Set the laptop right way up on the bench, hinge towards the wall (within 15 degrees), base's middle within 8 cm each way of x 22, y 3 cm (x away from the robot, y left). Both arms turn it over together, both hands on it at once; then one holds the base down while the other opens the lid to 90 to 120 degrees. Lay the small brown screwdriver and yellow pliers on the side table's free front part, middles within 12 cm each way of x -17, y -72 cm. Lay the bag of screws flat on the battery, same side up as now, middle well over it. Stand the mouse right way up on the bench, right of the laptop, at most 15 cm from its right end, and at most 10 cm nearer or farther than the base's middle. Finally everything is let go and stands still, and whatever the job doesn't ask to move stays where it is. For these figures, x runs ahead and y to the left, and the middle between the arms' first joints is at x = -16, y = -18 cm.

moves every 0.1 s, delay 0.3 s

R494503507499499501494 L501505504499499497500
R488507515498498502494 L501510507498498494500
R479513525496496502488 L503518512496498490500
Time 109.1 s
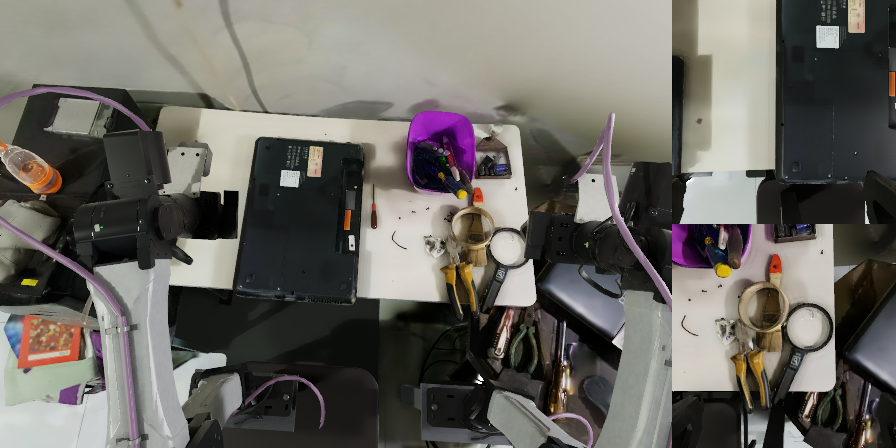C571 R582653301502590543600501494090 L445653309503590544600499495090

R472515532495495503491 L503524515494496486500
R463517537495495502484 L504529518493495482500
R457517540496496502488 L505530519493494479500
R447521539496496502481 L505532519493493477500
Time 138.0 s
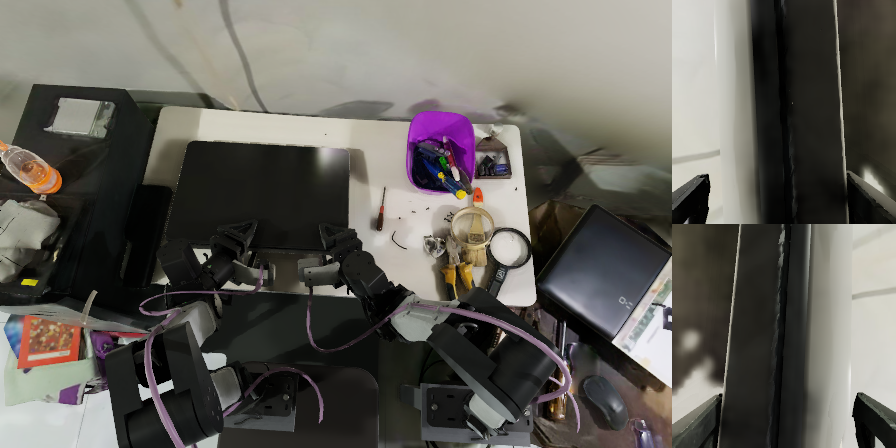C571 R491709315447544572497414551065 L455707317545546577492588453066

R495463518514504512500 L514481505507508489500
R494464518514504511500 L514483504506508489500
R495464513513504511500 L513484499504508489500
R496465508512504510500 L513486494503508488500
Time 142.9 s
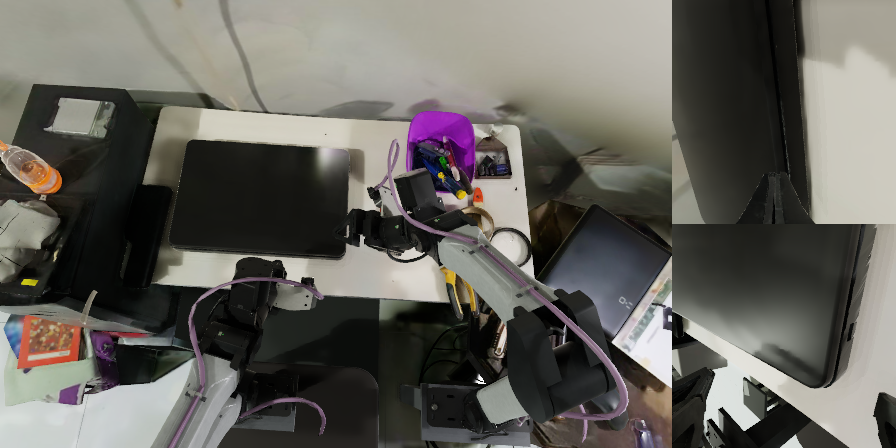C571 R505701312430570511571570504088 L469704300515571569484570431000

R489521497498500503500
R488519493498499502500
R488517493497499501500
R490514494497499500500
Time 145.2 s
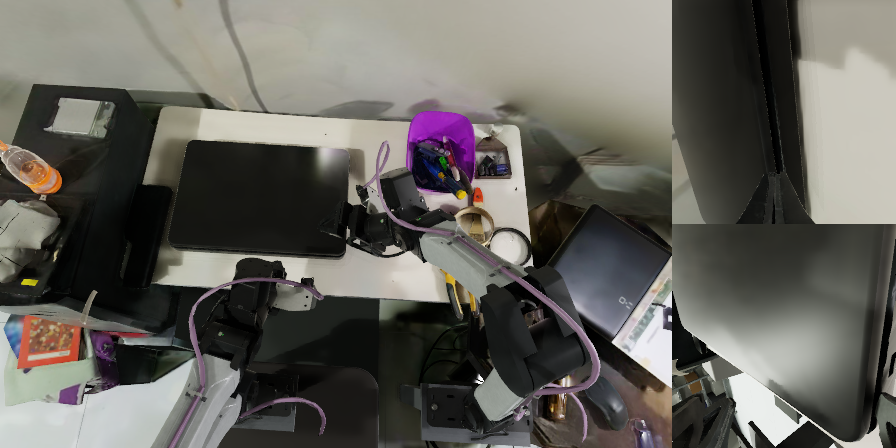C571 R496705315424565509564576490089 L469705300515571569484570430000

R475430504516490517500
R476431504516490517500
R480447503513492513500
R492480497504496506500
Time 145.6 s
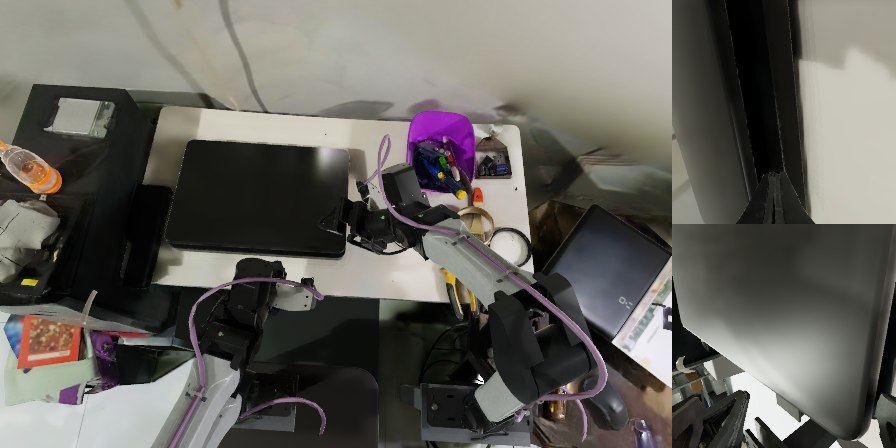C571 R496701315424565509564576490089 L469705300515571569484570430000

R505518493495500497500
R514538491490503492500
R525555488486505488500
R534567486484506485500
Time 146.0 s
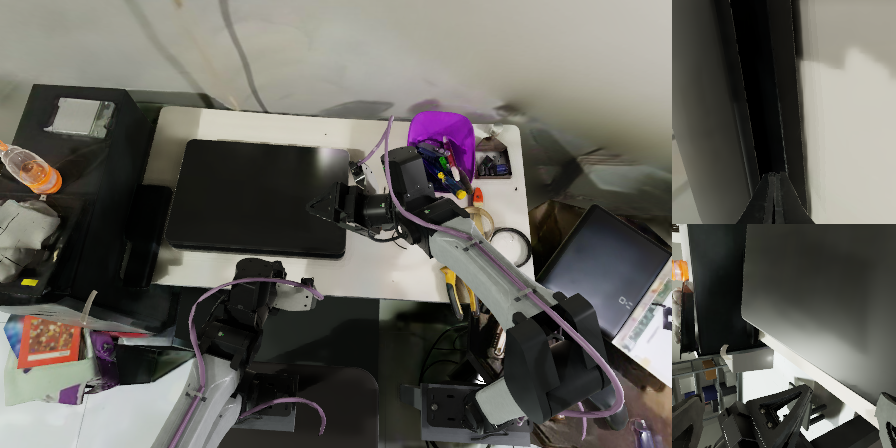C571 R491683318415552513553585505089 L469705300515571569484570430000

R529551492491503496500
R519530496499500509500
R510511498504497520500
R504500499507496526500
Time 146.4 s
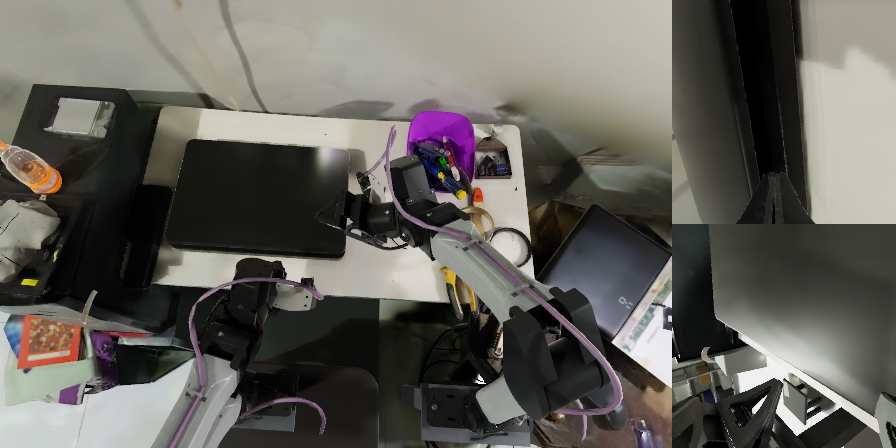C571 R497693316420559511559581495089 L469705300515571569484570430000

R502498499507496527500
R502501496505496525500
R499507494502497519500
R498510492500498514500
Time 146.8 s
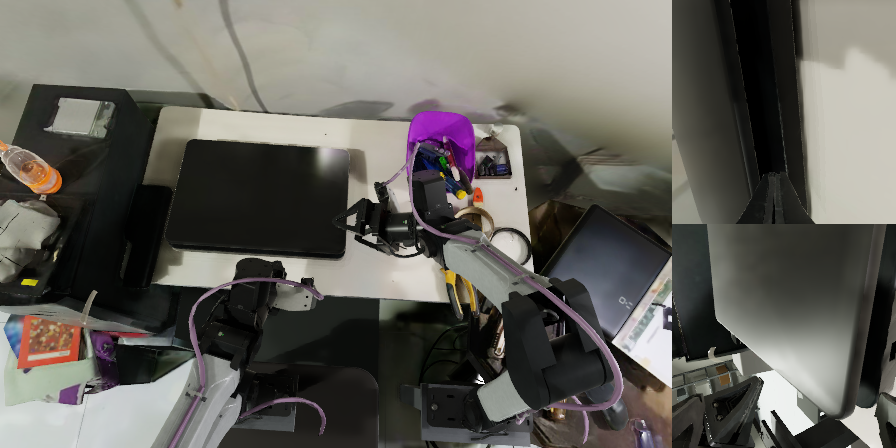C571 R502698316414550513550587494089 L469705300515571569484570430000

R497507493499498509500
R498504495500498505500
R498502496500498503500
R499505495499498502500
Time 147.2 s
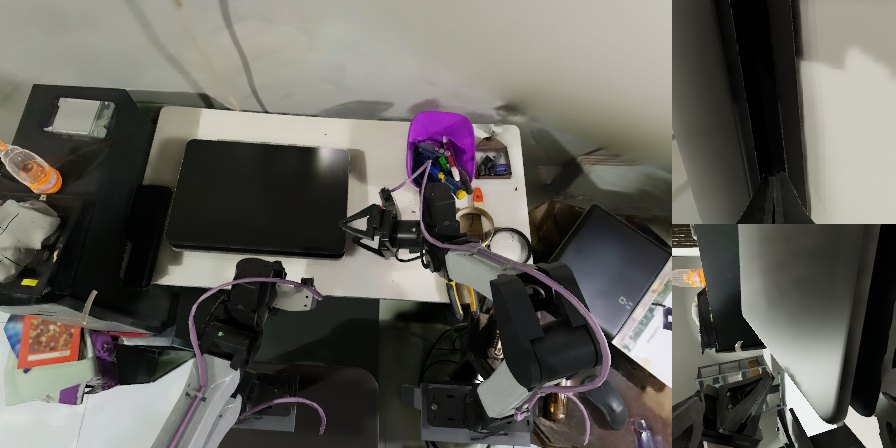C571 R503701315407533514532594495089 L469705300515571569484570430000

R499506494498498502500
R500507494
R500508494
R500507495
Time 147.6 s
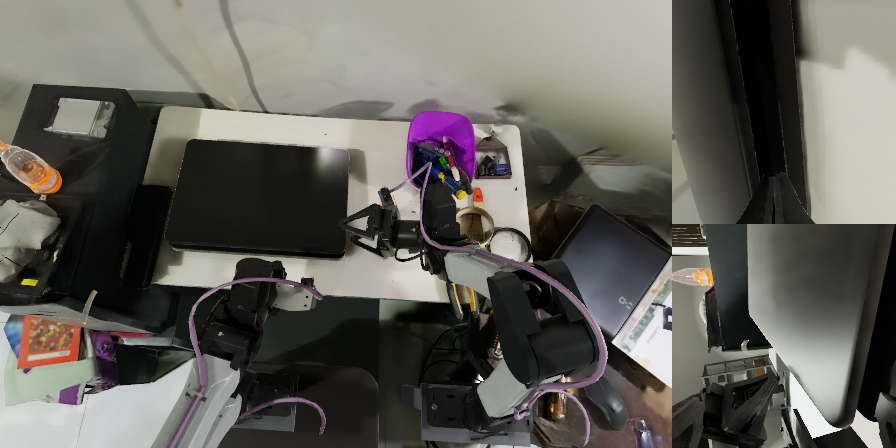C571 R503700315405529514529596496089 L469705300515571569484570430000

R500504497
hold
hold
hold
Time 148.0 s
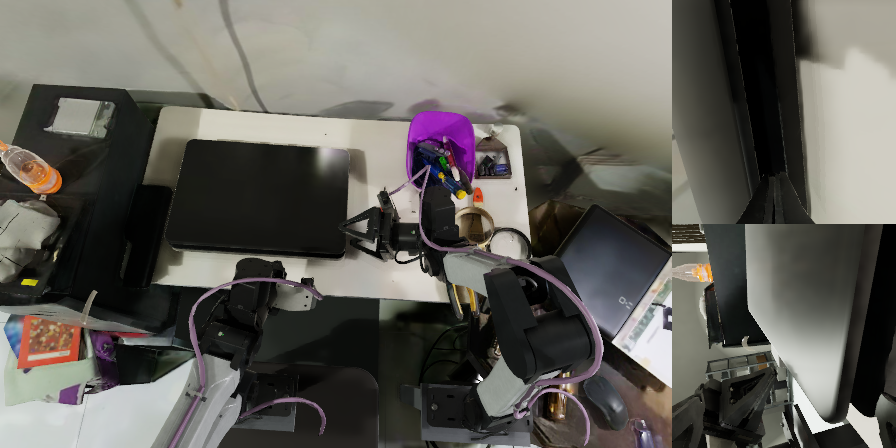C571 R503701314405528512528596495089 L469705300515571569484570430000

hold
R497501500
R495501500
R490501501 L500499501
R485501502 L500499501500499500500
R479500503 L500499502
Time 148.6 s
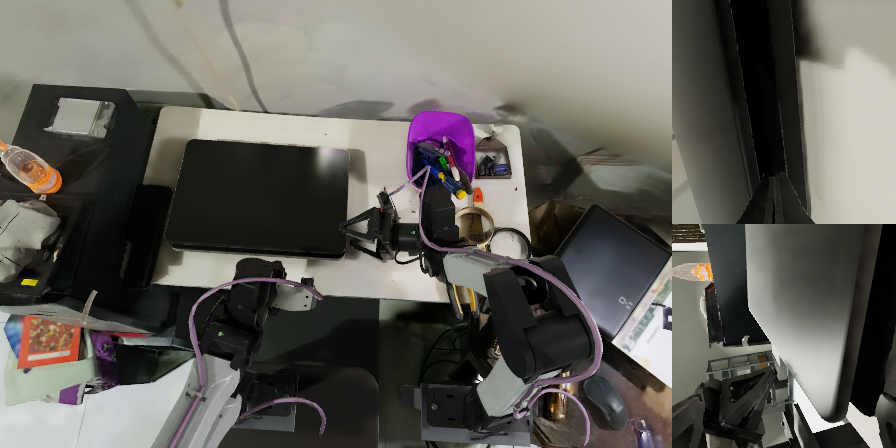C571 R502701314405528512527596495089 L469705300515571569484570430000

R477499507 L500499502
R480485512505502500500 L499499503
R484471518509502502500 L499498504
R490457520513502504500 L499497504
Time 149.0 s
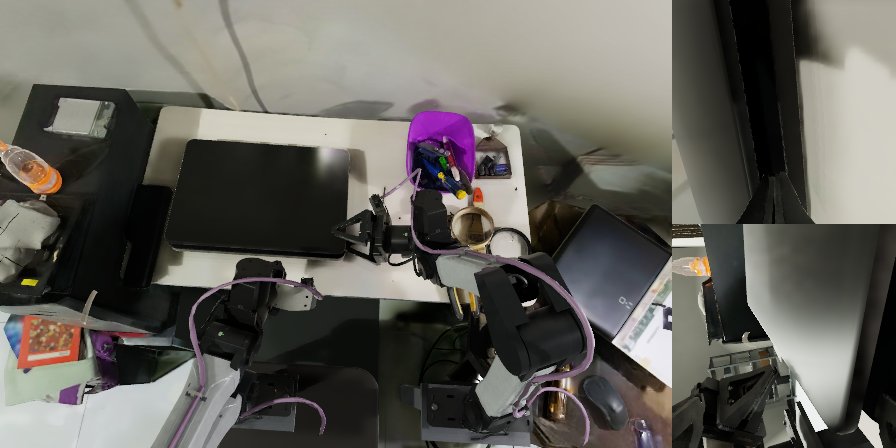C571 R498703312404528509527596493089 L468705300514572568484570430000

R493448519514502505500 L500496504501499499500
R495441518515501505500 L500495505
R496431520518501505500 L500495505
R496425521519500506500 L500495506
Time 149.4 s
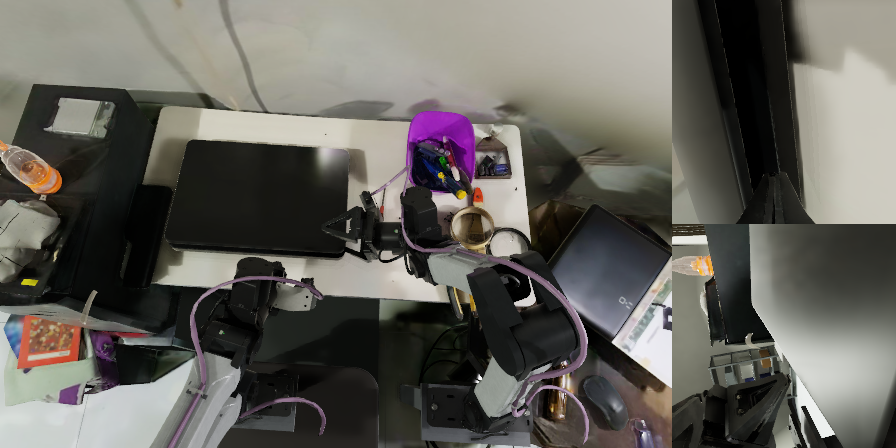C571 R494701313404527509527596493089 L468706300514572568484569429000

R496422521521500506500 L500494506502498499500
R496423522522501507500 L501494506
R496424523523502507500 L501493506
R496425523524503508500 L502490512503499498500
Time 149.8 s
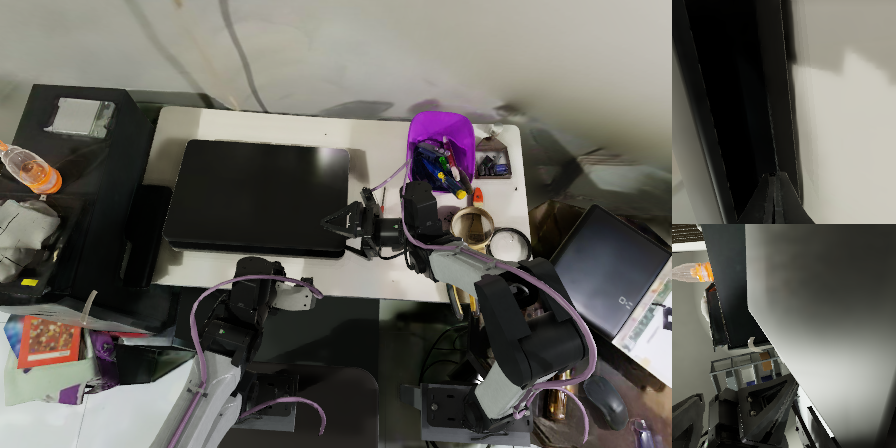C571 R494697314405530509529595489089 L468706300513573567484569429000

R496426523524503508500 L503487517505499498500
R496427523525503508500 L504485524507499498500
R497428523525503508500 L505485527507500497500
R497429523526503507500 L505488528507500498500
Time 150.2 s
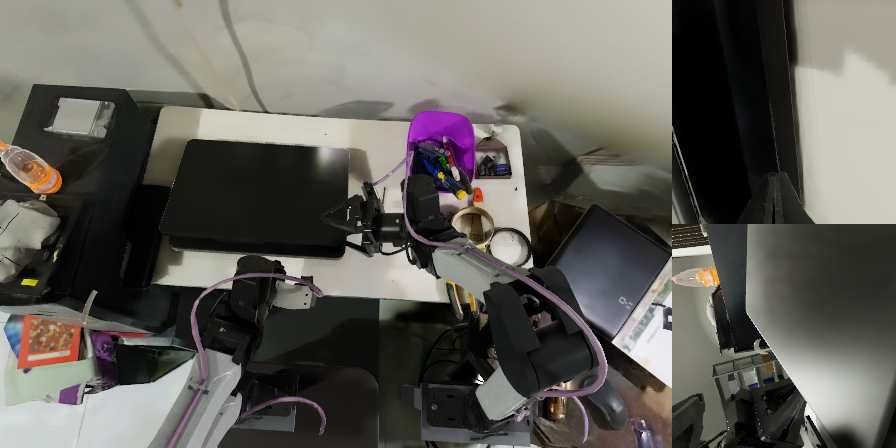C571 R494693315405531510529595487089 L468706301513573568485569429000

R497429523526503507500 L505490529506501498500
R497430522526502507500 L505494527505502498500
R497431522526502507500 L505496526505502499500
R496432522526502507500 L505498521505502499500
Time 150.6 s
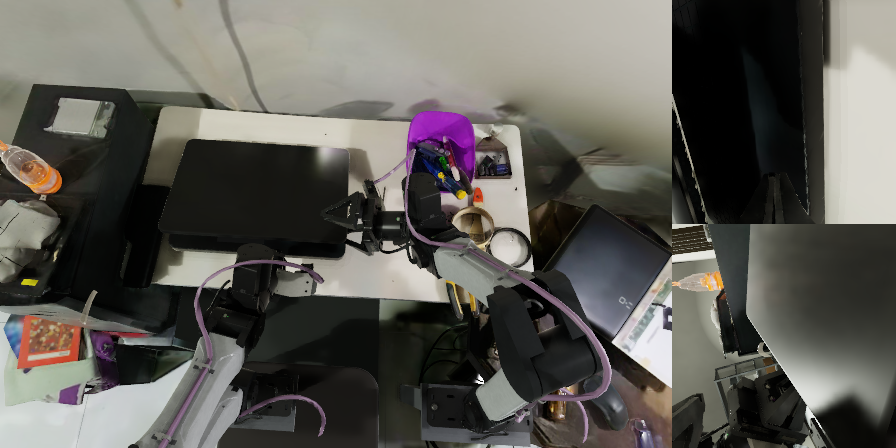C571 R494692316406531512529595486089 L468706307512571569487570430000

R497432522527502508500 L505500517504502499500
R497431522527503508500 L504501513504502499500
R497431523527503508500 L503502510503502499500
R497430523527503507500 L503503506
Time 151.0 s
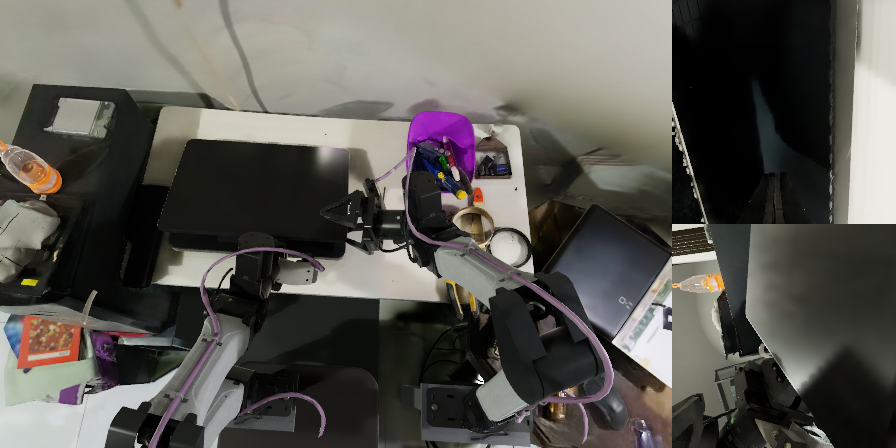C571 R494691316406531512529594485089 L468708312512571569487570430000

R497430523527503507500 L502506502501501499500
R497429524528503507500 L501509499499501500500
R497428524528503507500 L501511496
R498424527528505507500 L500513490496501501500
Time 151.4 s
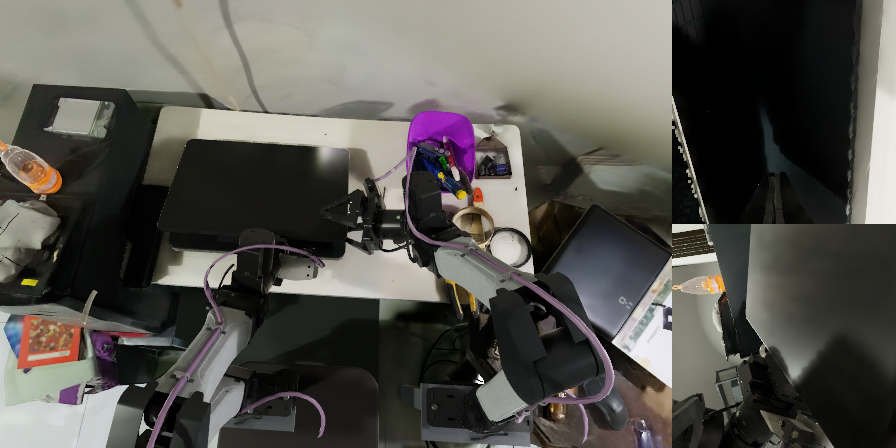C571 R494691316406531512529594484089 L468709315513570571487572432000

R499418530528507507500 L498515485494501501500
R500410536529510507500 L498515483493501501500
R502405540529512507500 L498515483492501502500
R503400545530514507500 L498517481491501502500
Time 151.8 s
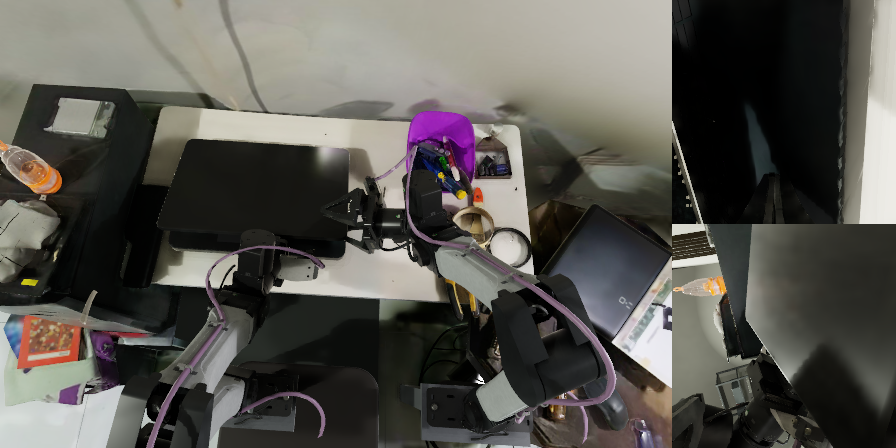C571 R494689317406532513529594484089 L468711315512570570487571431000

R505397547530515507500 L497520478490501502500
R507394551530517506500 L496522475488501502500
R508392553530518506500 L496525472487501503500
R511394555529520505500 L496528469485502503500
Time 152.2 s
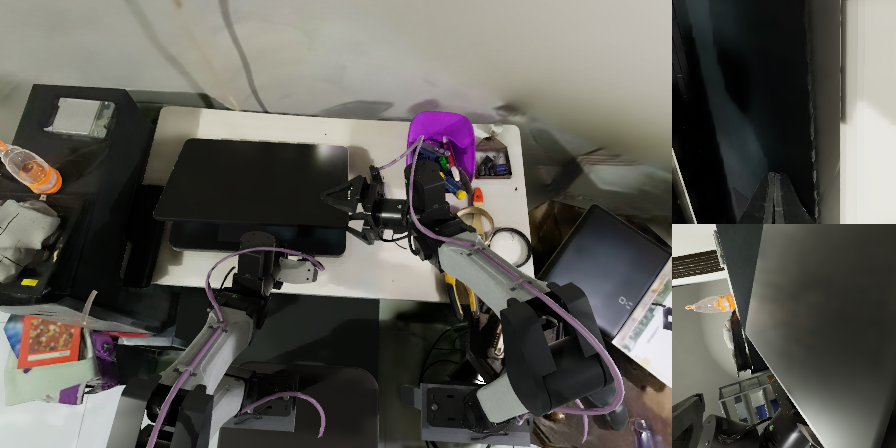C571 R495683322408533521529594481089 L468712313512571569487570430000

R513398557528521505500 L495531467484501503500
R515405558526521504500 L493533464483501504500
R517413560525522503500 L494535461482501504500
R518424561521521502500 L493538458480501504500
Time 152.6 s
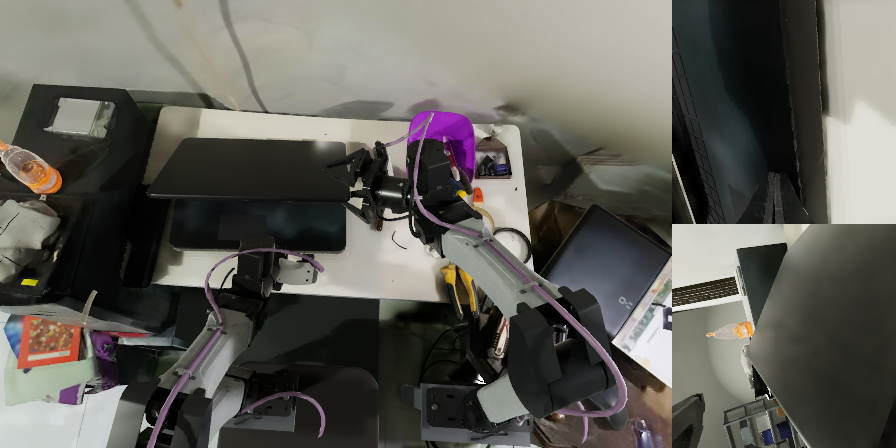C571 R495673332411533531528594479089 L468712313512572569486570430000

R519434560519521501500 L491540456478501505500
R520443560517521500500 L491543453476501505500
R520452559515522499500 L490545449475501505500
R521461558513522498500 L490546447474501505500
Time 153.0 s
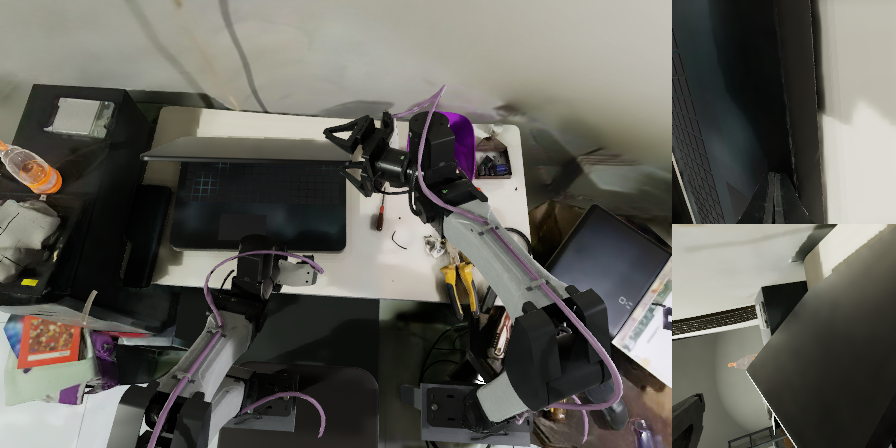C571 R495663343416532543526594479089 L468712312512571569487570430000

R522469557511522498500 L490547446474501506500
R522475556509521497500 L491547446474501506500
R523481556508521497500 L490547447474501506500
R523487555506521496500 L490547447474501506500
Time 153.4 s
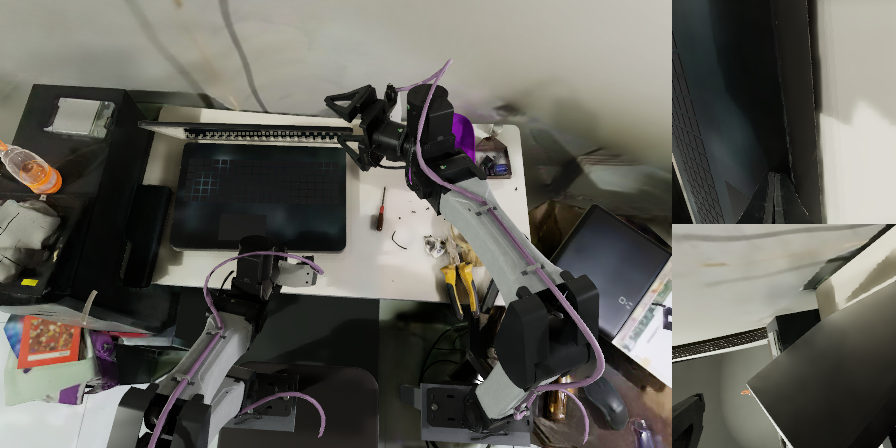C571 R496657354421532552524595478089 L467712312512571569487570430000

R523493552505521496500 L490547448474501506500
R523499550503521495500 L490547448474501506500
R523504548502520495500 L490547448474501505500
R523507547501520495500 L490547448474501506500
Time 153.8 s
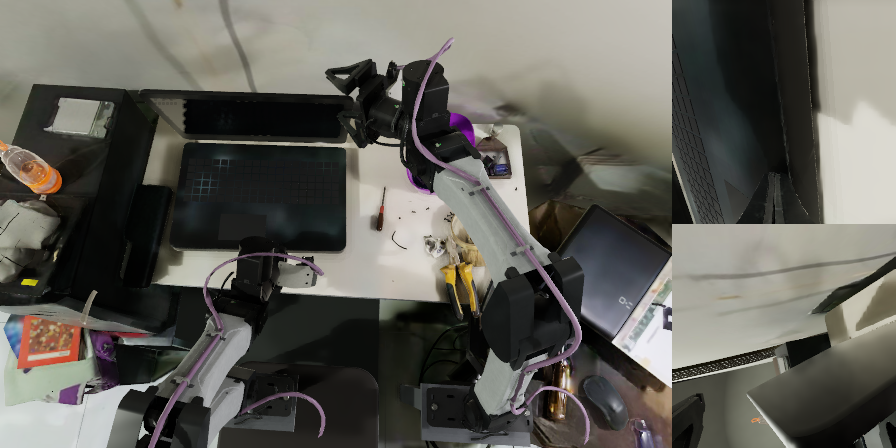C571 R496654365425532559522595477089 L467712311512571569486570430000

R524507546501519495500 L490546449474501506500
R524507543501519495500 L490546449473501506500
R524509541501518495500 L490546449473501506500
R524511538501518495500 L490546449473501506500
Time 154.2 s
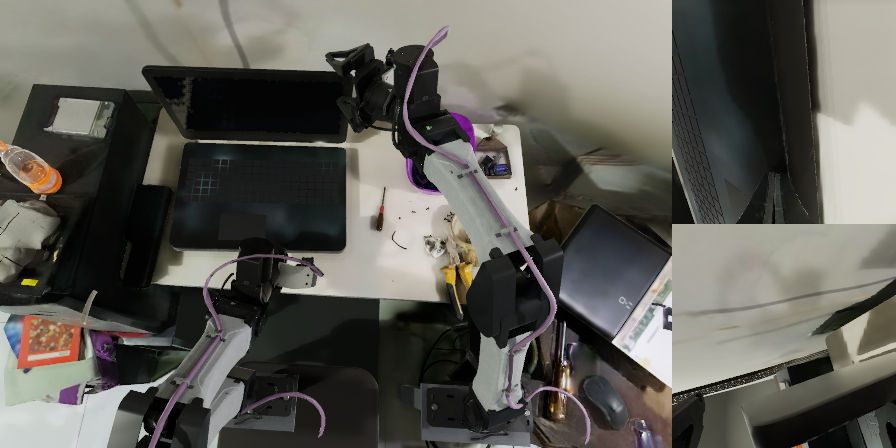C571 R495656375431534564521594473089 L467712311512571570487571431000

R524514536500517494500 L490546449473501506500
R523516533500516494500 L490546449473501506500
R523516531499515494500 L490546449473501506500
R522516526499513495500 L490546449473501506500
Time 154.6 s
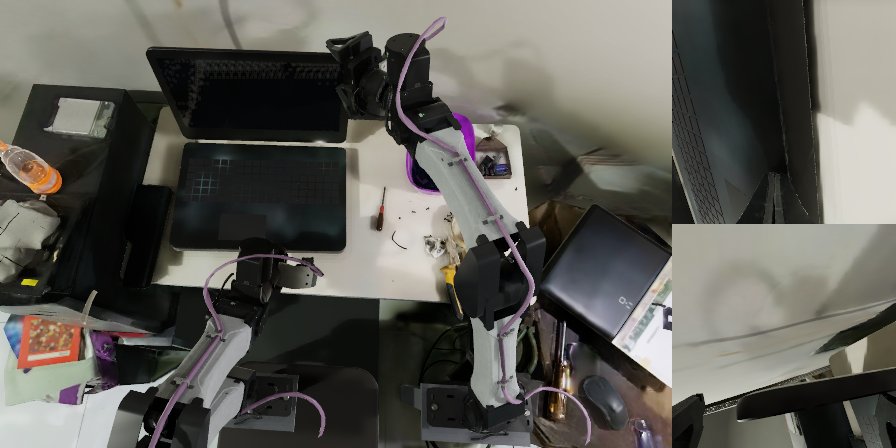C571 R495658383436535568519594471089 L467712311512571570487571431000

R522516522498512495500 L490546449473501506500
R519503510501509496500 L492540456477501505500
R516490502503508497500 L493534463480501504500
R515477484505502499500 L495527473485501503500
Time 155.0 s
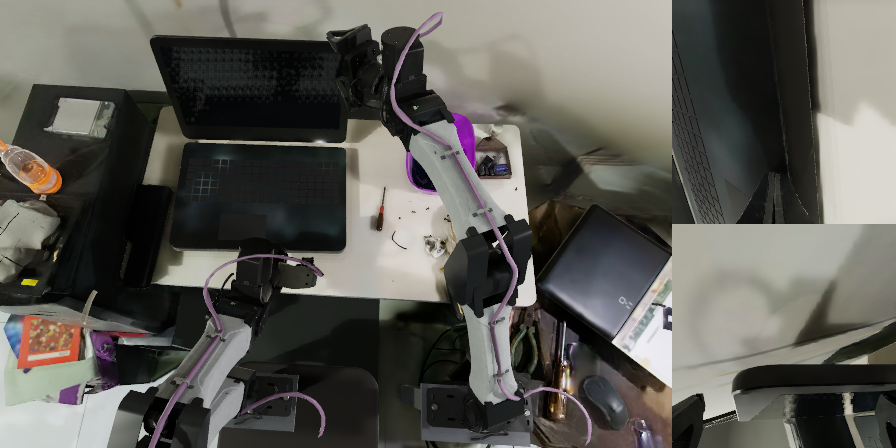C571 R495659388439535571519594470089 L467712311512571570487571431000

R513458466509497501500 L497519483489501502500
R514451459510493501500 L499510493494501501500
R513451460510492502500 L502501502499501500500
R508455477512494502500 L502501501
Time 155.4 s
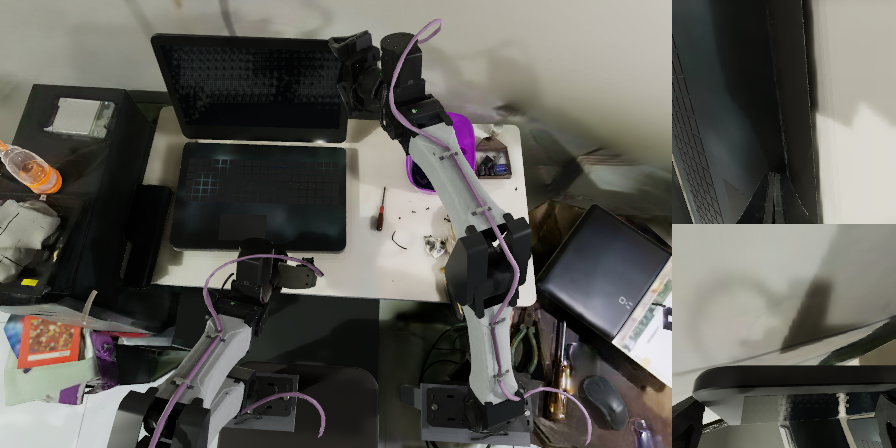C571 R497663387440537571519593468089 L467712311512571569486570430000

R505466488510496501500 L502502501
R502473496509498500500 L501502500
R502478497507500499500 L502502500
R503478498506501499500 L502502500
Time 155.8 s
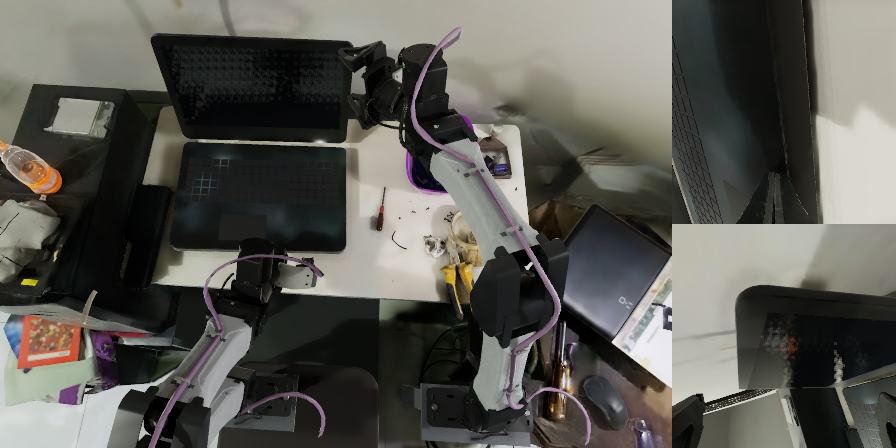C571 R501657377435535568519594471089 L467713311512571569486570430000

R504478498506501499500 L502502500
R504478498506501500500 L502502499
R504480498505501500500 L501502498
R503486500504501500500 L501502498
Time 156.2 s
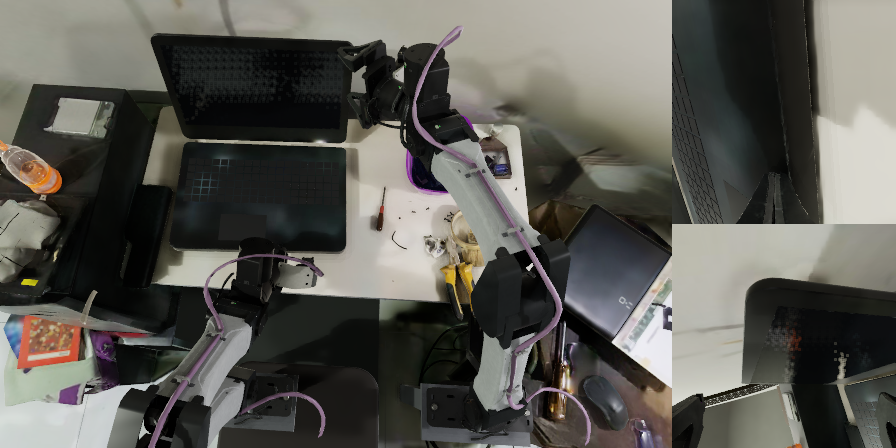C571 R500655376433533567520594473089 L468713311512571569486570430000

R503494501 L500502498
R502502502 L501502498
R501504502 L500502498
R500504502 L501502498
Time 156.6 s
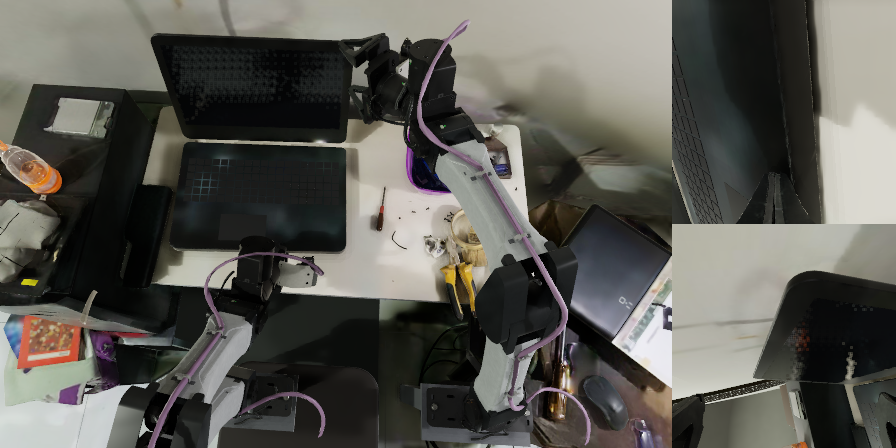C571 R501649375433529568519596478089 L468713312513572569486570430000

R500504501 L500502498
R500503501 L501502498
R500503501 L500502498
R499503501 L501502498
R499503501 L500502498
R499503501 L501502498
R499503501 L500502498
R507504490498499497500 L501498498498499499500
R515505479498499494500 L500494497497499499500
R524509462496497490500 L501487497496498498500
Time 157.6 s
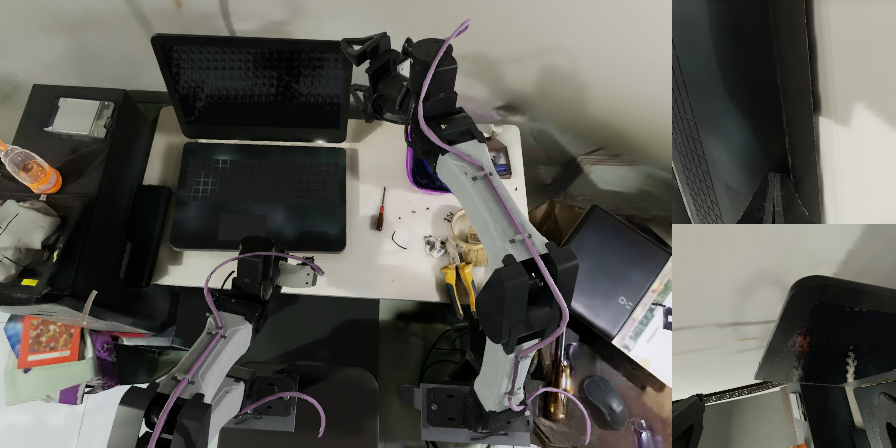C571 R501649375434529569520596479089 L468713312512572569486570430000

R530507449496496487500 L500482495495497498500
R531507440496493485500 L499477495494495498500
R528515433495491483500 L497472498494494498500
R522529433492488481494 L497466501494492498514
R517541434490486480494 L496465502493491498507
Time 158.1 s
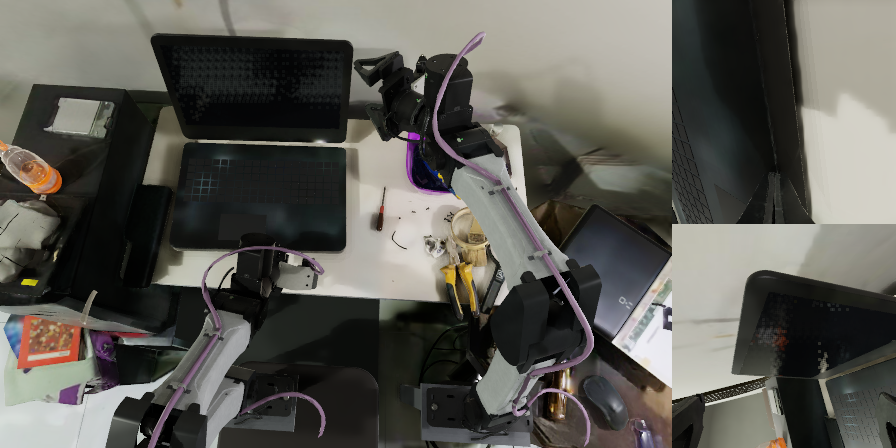C571 R510653366437538568529592475089 L468712308513578562486563424000

R512546443488485480491 L494465500491490497513
R509549449486484480494 L492466499490489497507
R506550457485484477488 L491469498489489497518
R506554460484484475491 L491472498489489497512
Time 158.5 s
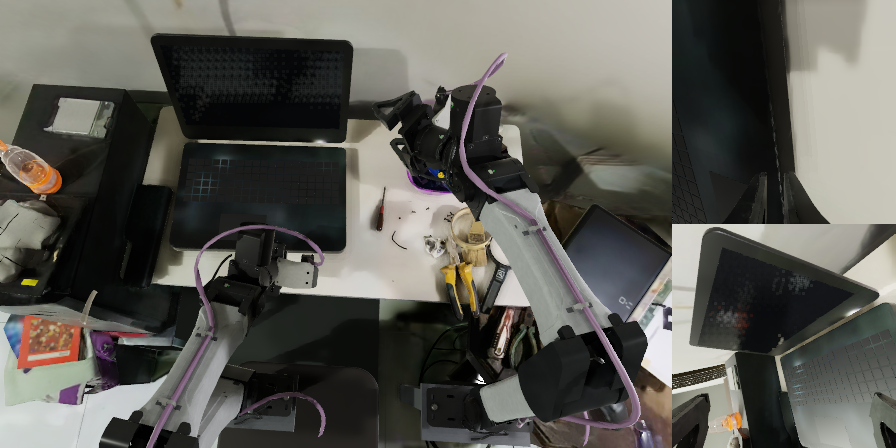C571 R518657350440549562545586475083 L468707306512584552489553416009

R507559464483484470484 L492477498491490497515
R506564468482484467489 L493479500493491498509
R505564474481483463483 L495483503497493499505
R508562477481483462488 L496485507502495500500
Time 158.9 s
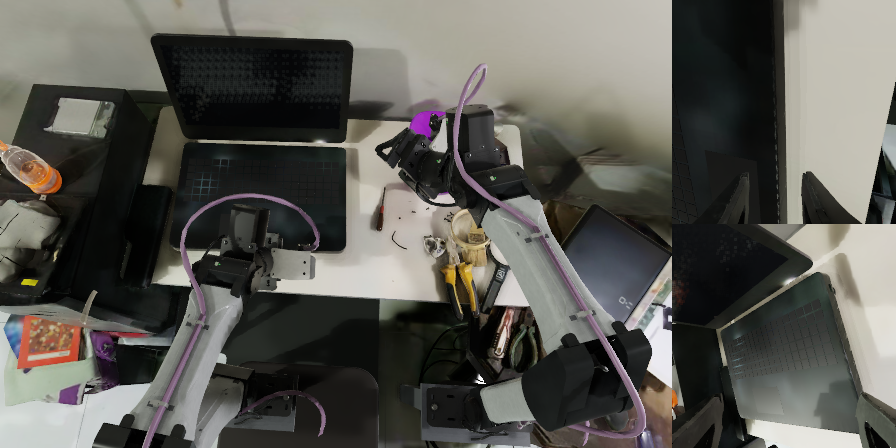C571 R522671338446570547568569474066 L467699303512592537498537407028

R509555482483483462484 L497487510505496500500
R511550483484484463490 L497487513507496500500
R511543485486485466488 L497486516509496500500
R510536486487486470493 L497485518510497500500
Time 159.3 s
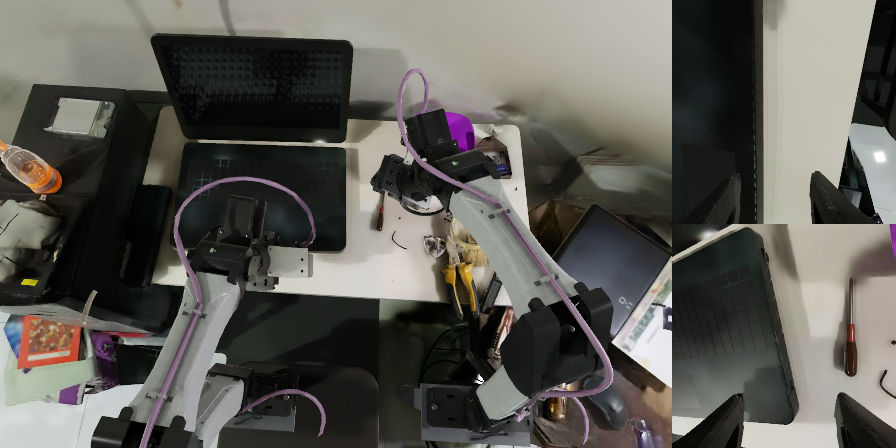C571 R521688334467590529590539480044 L466698300512596527503527404035

R511524486490491479500 L497486517510497500500
R511514486492495486500 L498488515508498501500
R511507486493498491500 L498492510506499501500
R508506488494499494500 L498496505503499501500
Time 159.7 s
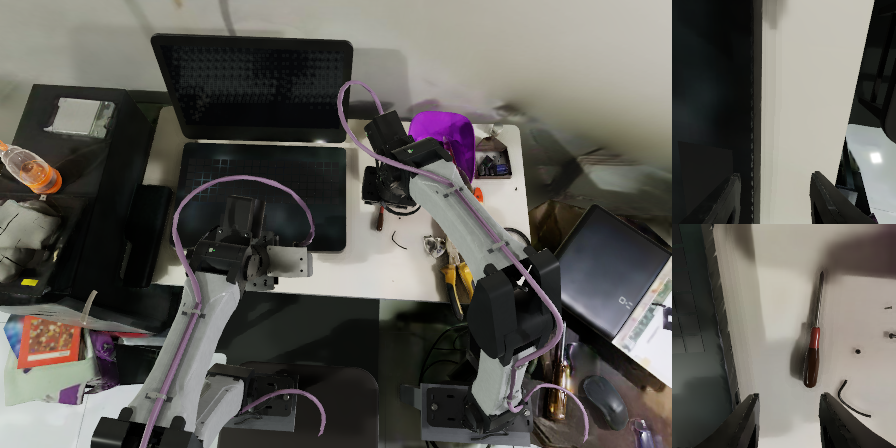C571 R520699334491598519599510493031 L466697300513595528504527404035

R505506489494499495500
R505507489494500496500
R503507490495500497500
R501505493496500498500
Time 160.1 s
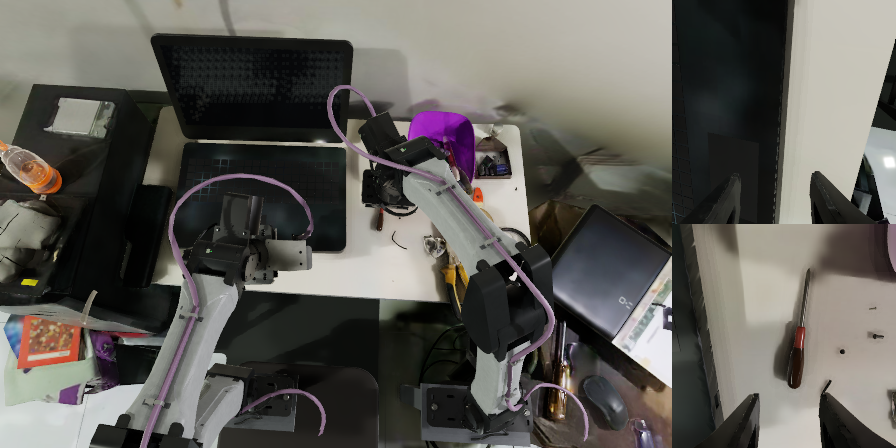C571 R522700333497598517600504495031 L465694304512593534506533406035

R500503495
R500502498
hold
hold
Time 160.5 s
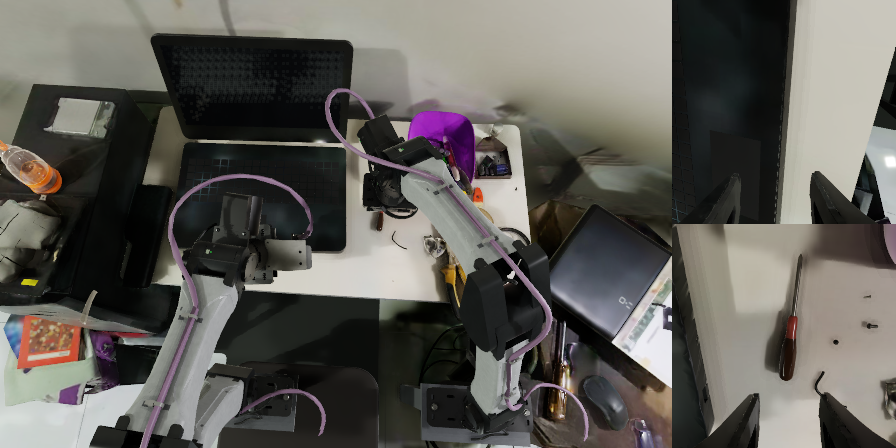C571 R523701331500599513600500496031 L465694304511593534506534406035

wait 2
R499508502
R499517502
R500535500
R501551498
R501552498500499500500
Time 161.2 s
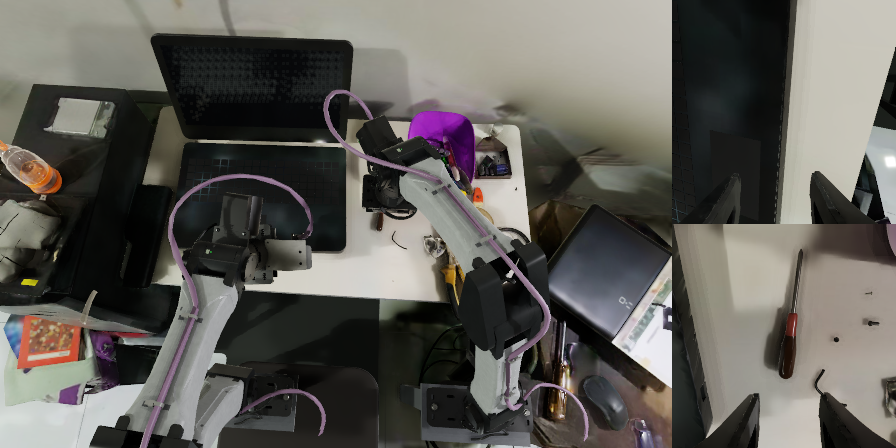C571 R523702330501599512600500496031 L465694304511593534506534406035

R499544501
R497527505504499502500
R497516506504499502500
R498511505503499502500
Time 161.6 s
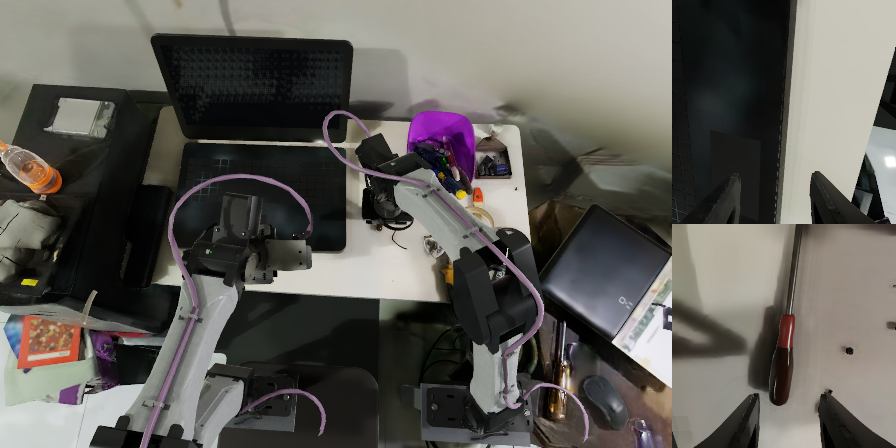C571 R524714328503600509600498496031 L465694304511593534506534406035

R499511501
R500512498
R501513497
R501512497
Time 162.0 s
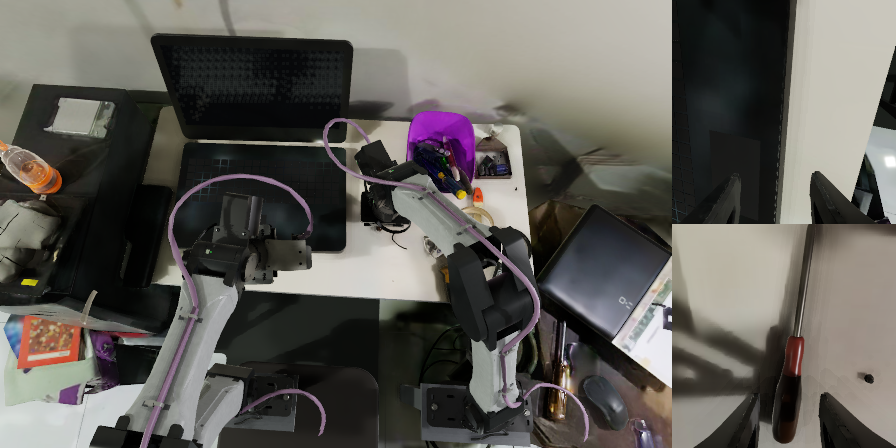C571 R523720330501599512600499496031 L465694304511593534506534406035

R501512497
R501509497500499500495
R501508497500499500495
R501507497499499500490
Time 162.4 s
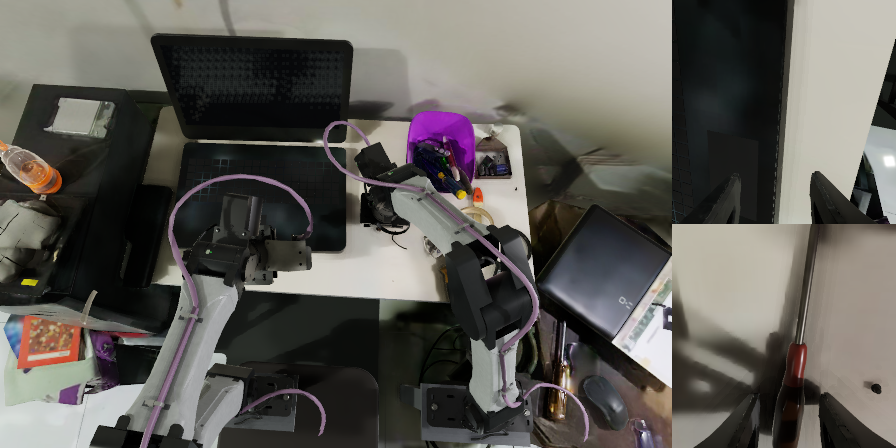C571 R523722330501599513600500496031 L465694304511593534506533406035

R500506497499499500490
R500506497499499500490
R500506497499499501491
R500506496499499501492
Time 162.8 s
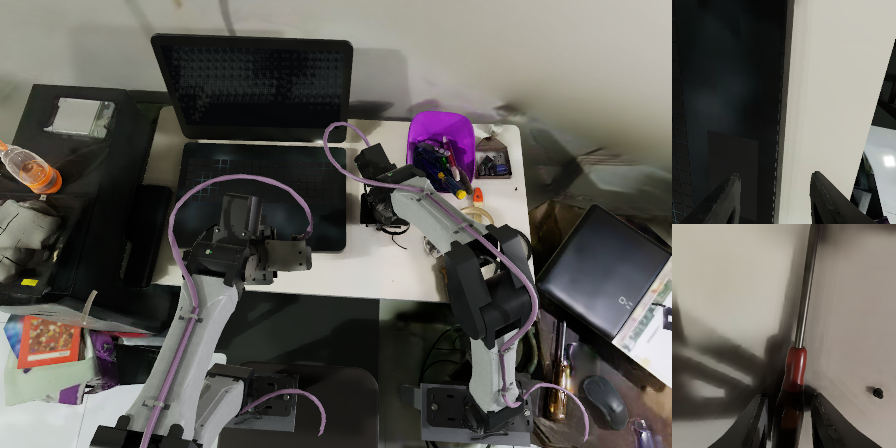C571 R523723330501599513600499496020 L465694303511593534506533406035

R500506496499499501493
R500506497499500501495
R500506497499500500505
R500506497
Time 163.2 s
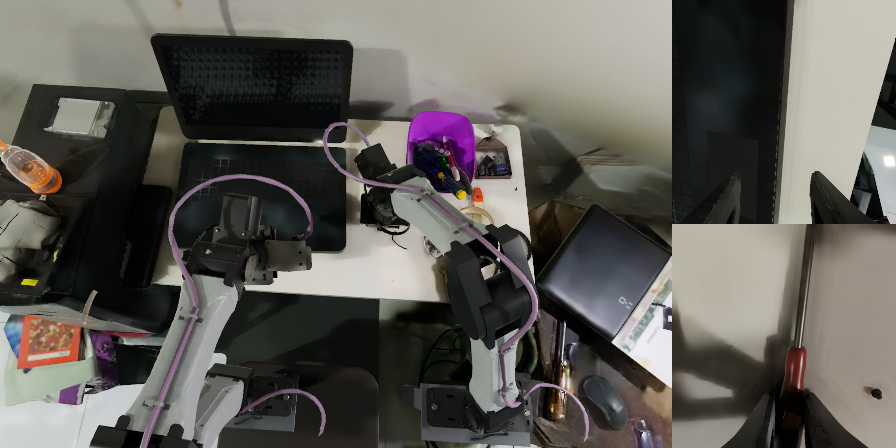C571 R524723330501599513600499496015 L465694303511593534506533406035

R500506497
R500506497
R500506497
R500506497
R500506496
R500506497
R500506497
R500506497
R500506496
R500506497
R500506497
R500506497
R499497496
R499488496
R501469488499502501500
R504450480499503501500
R513435460500509501500
R521425444502515502500
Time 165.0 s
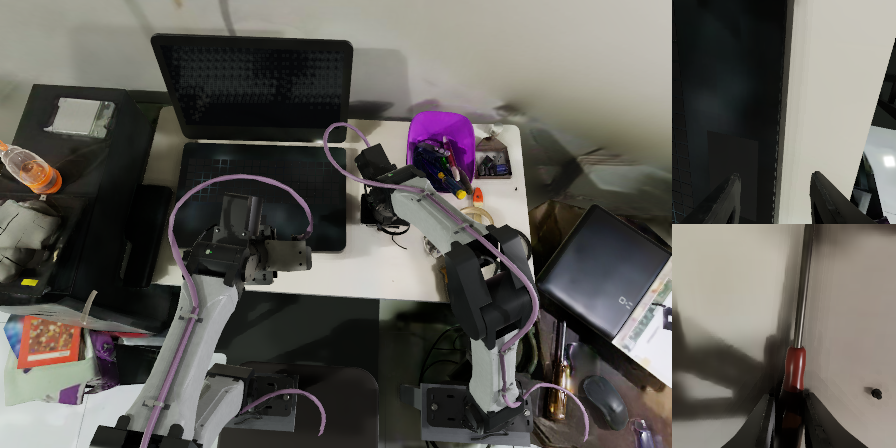C571 R524723330501599513600499497015 L465694303511593534506533406035

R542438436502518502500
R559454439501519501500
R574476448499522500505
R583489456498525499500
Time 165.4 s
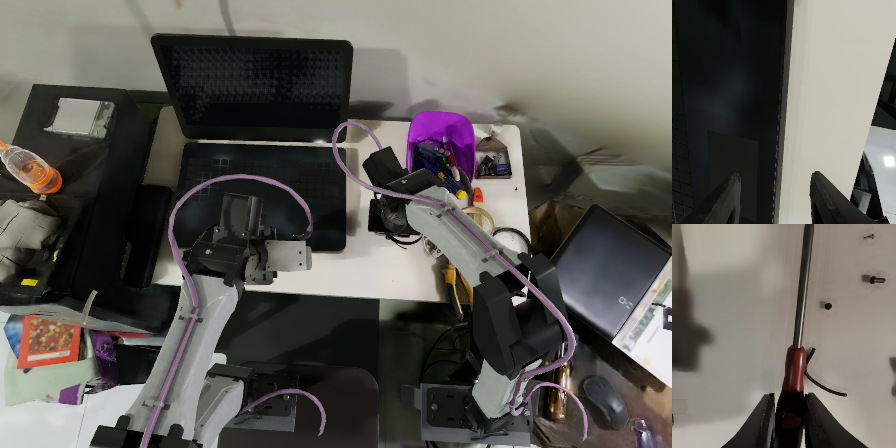C571 R528708319501599513600500490013 L465694303511593534506533406035

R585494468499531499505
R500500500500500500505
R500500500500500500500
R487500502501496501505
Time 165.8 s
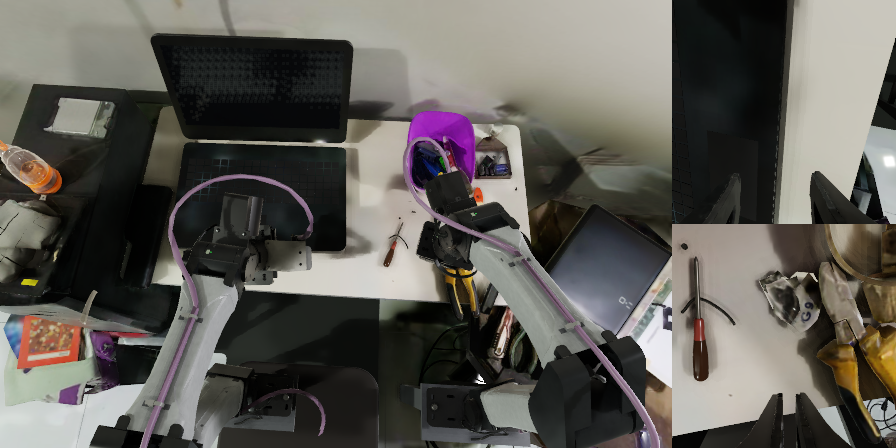C571 R552701303504599511594500467006 L465694303511593534506533406035

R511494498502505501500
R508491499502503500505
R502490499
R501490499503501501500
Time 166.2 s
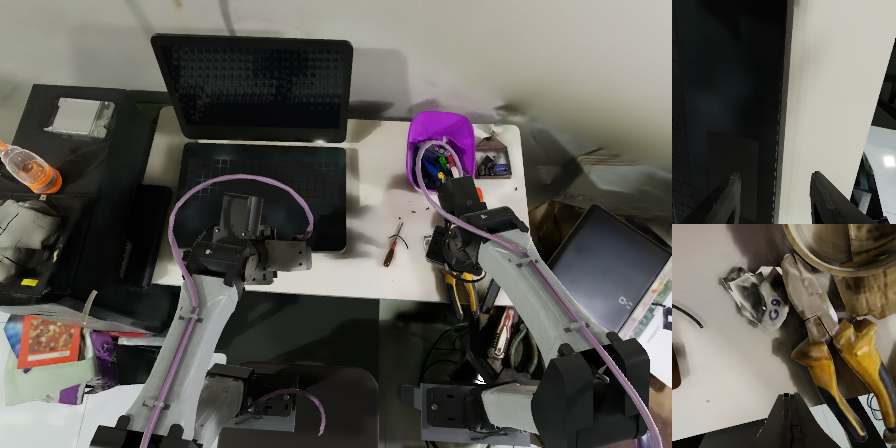C571 R555703302505599509593498464000 L465694303511593534506533406035

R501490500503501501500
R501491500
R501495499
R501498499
